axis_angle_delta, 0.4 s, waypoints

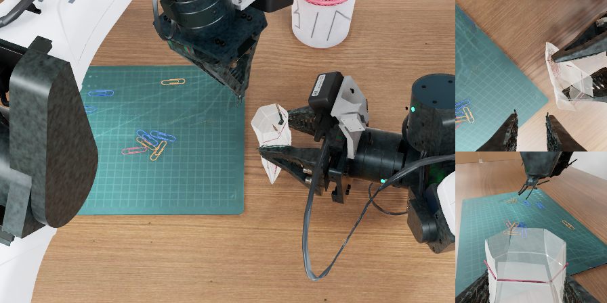R 368 -16 70, 32 93 -19, 94 -33 -2, 48. L 401 36 136, -12 -25 -96, -61 -74 27, 22. Camera -22 7 715, 50 5 -87, 4 -100 -3

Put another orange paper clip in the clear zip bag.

right position: 0.0 0.0 0.0; rotation: -0.33 -0.08 -0.94 0.1; gripper: 4.3
left position: 7.8 8.3 -6.0; rotation: 0.22 -0.33 -0.92 33.4; gripper: 2.2
